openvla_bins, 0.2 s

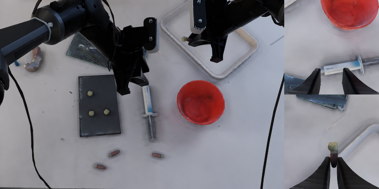R 128 -133 749, -50 26 82, 3 -95 32, 8. L 2 -44 699, 48 45 75, -5 87 -49, 28. Camera 704, 6 -40 -91

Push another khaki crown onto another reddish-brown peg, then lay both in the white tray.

147 123 139 128 144 121 0 119 141 129 125 110 134 73
